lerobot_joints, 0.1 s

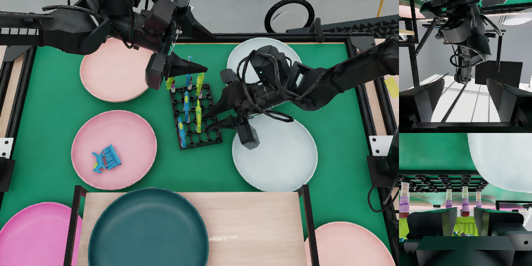R joints -27 107 40 31 -35 -21, 107 -45 54, -20 86 -47, -98 -22 1, 24. L joints 32 104 70 20 47 10, 159 -31 239, -27 -95 -17, 96 -27 -1, 67. Camera -220 -14 749, 39 -1 -92, -1 -100 0
{"right_j1.pos": -27.4, "right_j2.pos": 106.6, "right_j3.pos": 40.4, "right_j4.pos": 31.0, "right_j5.pos": -35.1, "right_j6.pos": -20.8, "right_grip.pos": 30, "left_j1.pos": 32.5, "left_j2.pos": 104.1, "left_j3.pos": 70.0, "left_j4.pos": 20.3, "left_j5.pos": 46.7, "left_j6.pos": 10.3, "left_grip.pos": 84}

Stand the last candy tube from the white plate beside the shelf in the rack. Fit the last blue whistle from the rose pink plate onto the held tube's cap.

{"right_j1.pos": -29.1, "right_j2.pos": 103.2, "right_j3.pos": 38.9, "right_j4.pos": 28.3, "right_j5.pos": -36.6, "right_j6.pos": -22.4, "right_grip.pos": 30, "left_j1.pos": 32.5, "left_j2.pos": 104.1, "left_j3.pos": 70.0, "left_j4.pos": 20.3, "left_j5.pos": 46.7, "left_j6.pos": 10.3, "left_grip.pos": 86}
